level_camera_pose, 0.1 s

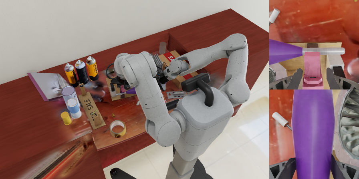R 96 1085 943, -62 78 7, -27 -30 92, 40. L -69 1012 881, -7 97 25, -96 0 -28, 33. Camera 1178, 0 76 65, 100 0 0
R524771486438578507473470592040 L483753470493597525404500472033

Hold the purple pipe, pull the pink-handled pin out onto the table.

R524771486438578507473470592000 L482756471492596525404500472033
